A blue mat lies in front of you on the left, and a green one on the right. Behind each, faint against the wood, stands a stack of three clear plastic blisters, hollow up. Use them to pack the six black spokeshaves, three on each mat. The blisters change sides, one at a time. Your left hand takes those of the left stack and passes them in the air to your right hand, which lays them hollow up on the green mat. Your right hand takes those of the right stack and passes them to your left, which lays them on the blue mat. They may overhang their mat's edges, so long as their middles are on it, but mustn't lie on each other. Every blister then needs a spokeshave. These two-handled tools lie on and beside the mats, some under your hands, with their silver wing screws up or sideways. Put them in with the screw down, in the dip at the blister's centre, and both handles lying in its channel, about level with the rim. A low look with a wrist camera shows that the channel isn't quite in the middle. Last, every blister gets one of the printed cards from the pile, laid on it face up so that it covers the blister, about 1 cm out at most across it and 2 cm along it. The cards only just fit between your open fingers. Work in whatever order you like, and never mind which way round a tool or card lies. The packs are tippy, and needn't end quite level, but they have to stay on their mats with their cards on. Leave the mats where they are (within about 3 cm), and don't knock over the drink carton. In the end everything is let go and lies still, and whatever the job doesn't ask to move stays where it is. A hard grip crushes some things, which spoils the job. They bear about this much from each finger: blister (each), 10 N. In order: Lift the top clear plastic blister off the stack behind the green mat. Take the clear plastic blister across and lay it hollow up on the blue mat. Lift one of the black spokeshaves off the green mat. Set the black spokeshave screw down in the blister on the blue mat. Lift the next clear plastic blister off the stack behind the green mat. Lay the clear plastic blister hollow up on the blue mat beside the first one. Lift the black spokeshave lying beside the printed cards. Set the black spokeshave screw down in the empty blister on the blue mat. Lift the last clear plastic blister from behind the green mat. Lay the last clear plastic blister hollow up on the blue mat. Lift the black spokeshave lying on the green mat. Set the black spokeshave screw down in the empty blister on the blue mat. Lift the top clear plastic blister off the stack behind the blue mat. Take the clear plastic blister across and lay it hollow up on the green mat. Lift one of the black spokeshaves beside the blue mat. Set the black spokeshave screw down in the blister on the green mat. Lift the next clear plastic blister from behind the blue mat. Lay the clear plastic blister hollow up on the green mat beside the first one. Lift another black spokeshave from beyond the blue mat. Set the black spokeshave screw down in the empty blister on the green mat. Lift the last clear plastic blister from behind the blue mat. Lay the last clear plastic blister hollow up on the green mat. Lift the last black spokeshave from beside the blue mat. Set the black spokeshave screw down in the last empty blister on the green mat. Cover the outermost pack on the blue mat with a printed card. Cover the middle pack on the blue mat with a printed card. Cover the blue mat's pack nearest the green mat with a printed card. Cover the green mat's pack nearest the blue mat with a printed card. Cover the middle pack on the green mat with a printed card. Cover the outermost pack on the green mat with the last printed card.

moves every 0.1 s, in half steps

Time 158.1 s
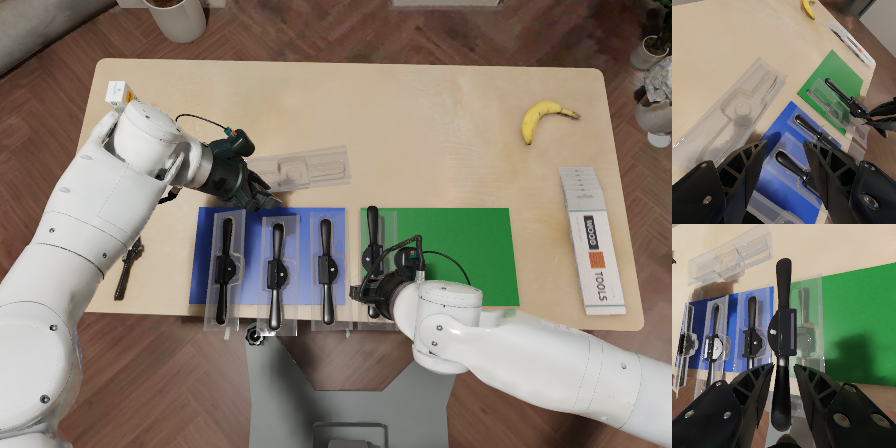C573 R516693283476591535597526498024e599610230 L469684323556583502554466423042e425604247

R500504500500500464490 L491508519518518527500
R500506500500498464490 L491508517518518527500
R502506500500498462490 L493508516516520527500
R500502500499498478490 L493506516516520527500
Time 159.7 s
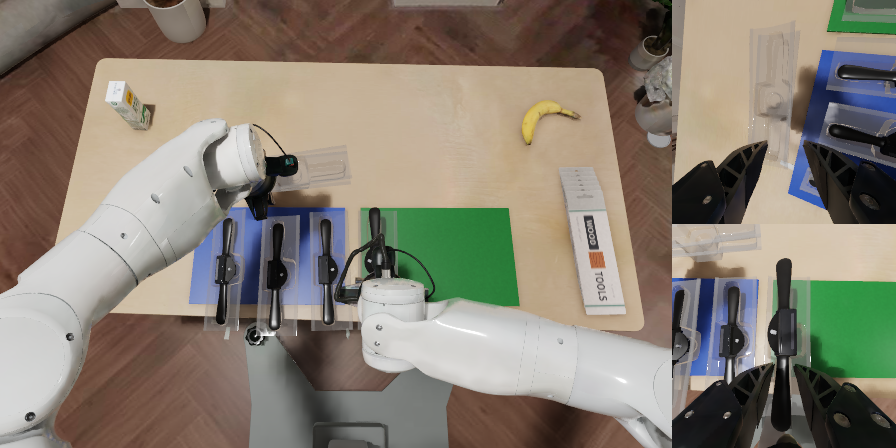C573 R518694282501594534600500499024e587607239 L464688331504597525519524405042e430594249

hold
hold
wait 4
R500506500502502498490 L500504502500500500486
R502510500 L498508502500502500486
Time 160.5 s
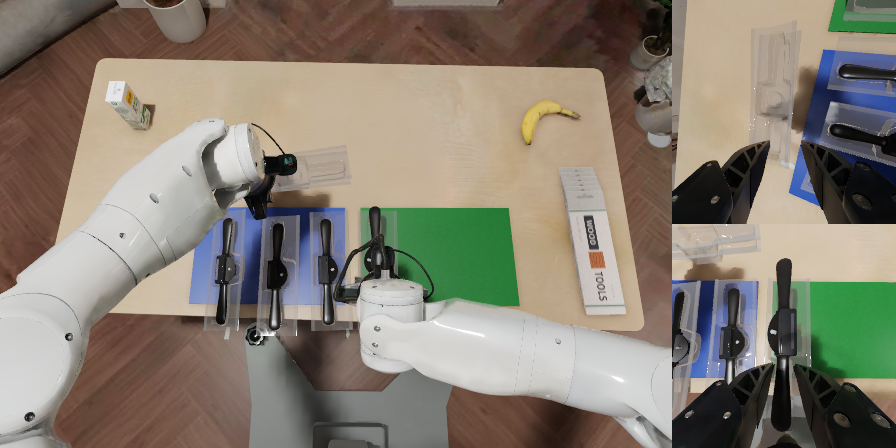C573 R517694283501594535600499498024e586607239 L463688331504597526519524405033e430595249

R504520496500500496490 L496520504498504502492
R506530496500500494490 L496530506
R504532494 L498538506498504502500
R504528494500500496490 L496538506
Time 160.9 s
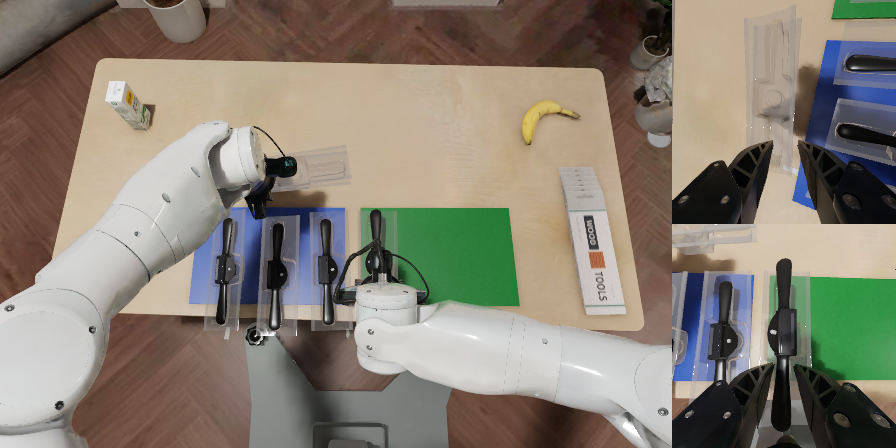C573 R518699283504593535600497498024e585609239 L463694333504597525516524404029e433598250

R504520496 L498530502498502502500
R502516496 L498524502
R502514498 L502520502
R500512496 L500518502500502500500
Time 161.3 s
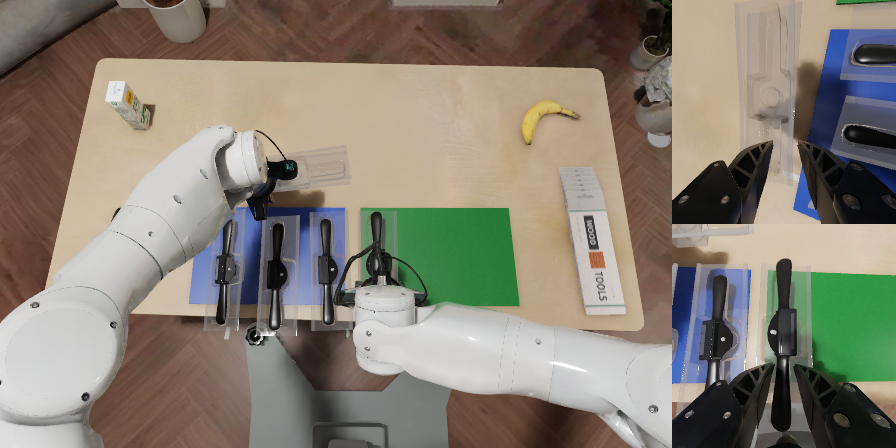C573 R519701282505593535600496498024e584610240 L462698334503597525515524404029e435601251

R500512496 L502516502
R500512498 L500514502
R502512498 L502512502
R500512498 L502512502
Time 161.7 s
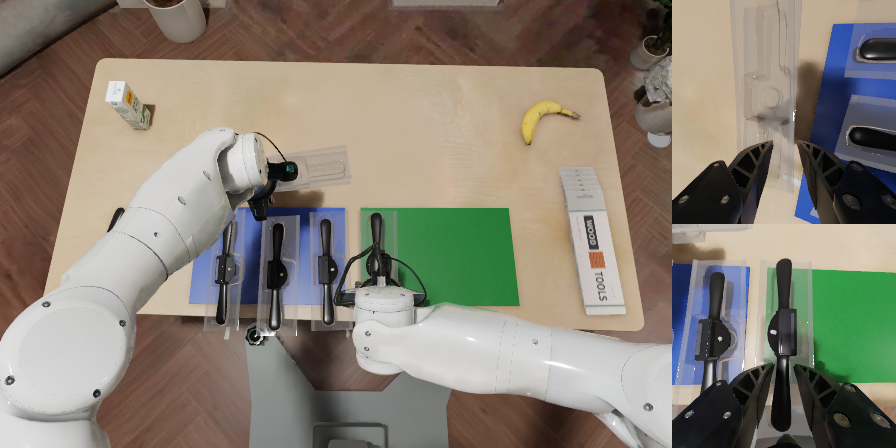C573 R519703282505593535600496498024e584611240 L462701334503597525515524404029e436603251

R500510496 L502512500
R500506496 L502512500
L502506500
L502504500
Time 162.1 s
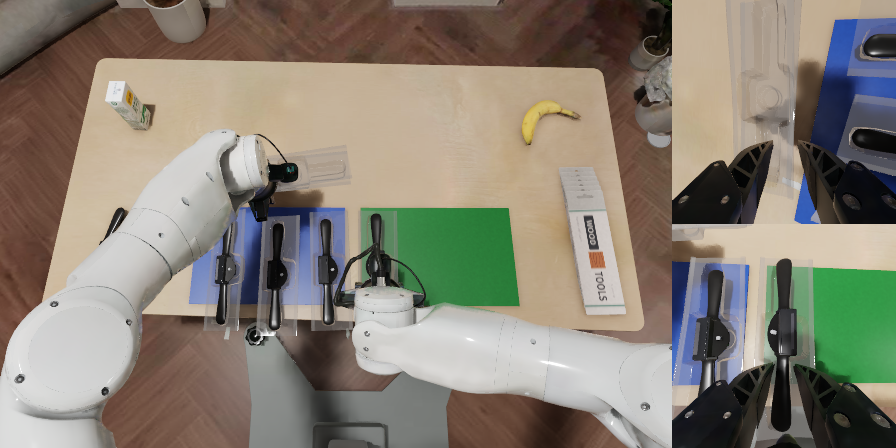C573 R519704282505593535600496498024e584612240 L462702334503597525514524404029e437604251

hold
hold
hold
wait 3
R500500500500502500514
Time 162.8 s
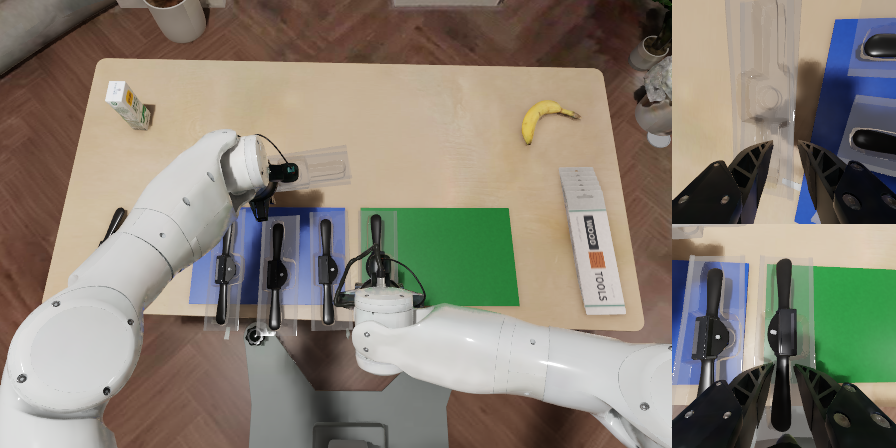C573 R519704282505593535600496498024e584612240 L462702335503597525514524404029e437604251

R500500500500502500508
R500500500500500500506
hold
hold
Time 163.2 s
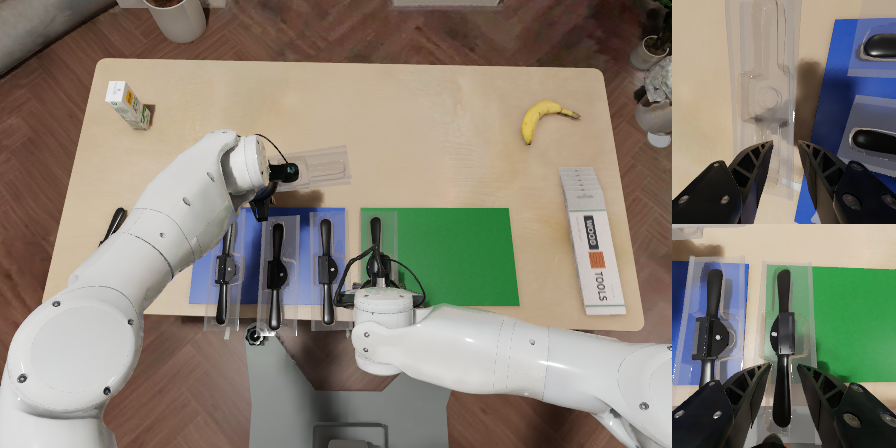C573 R519704282505593535600496498031e584612240 L462702334503597525514524404029e437604251

hold
R500498500
R500496500
R500486500
R502474500
R500478504
R500490504
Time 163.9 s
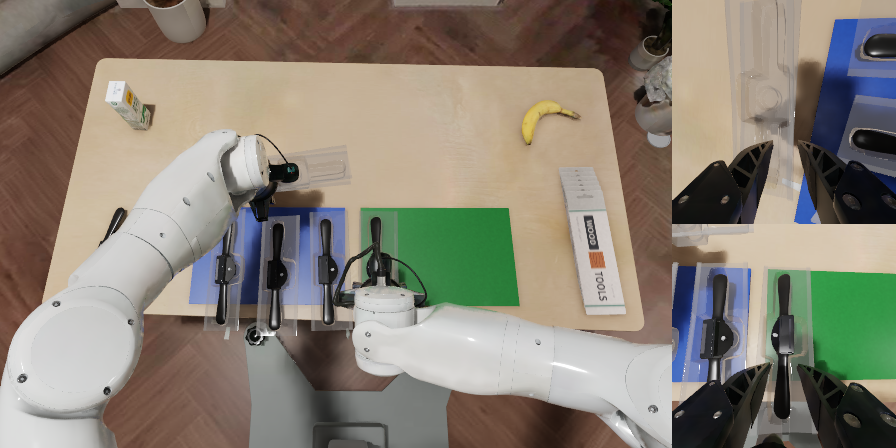C573 R518701282505594535600496498031e584610240 L462702334503597525514524404029e437604251

hold
hold
R502490498500500500533 L500500500500500500484
R502484496500500500533 L500500500500500500484
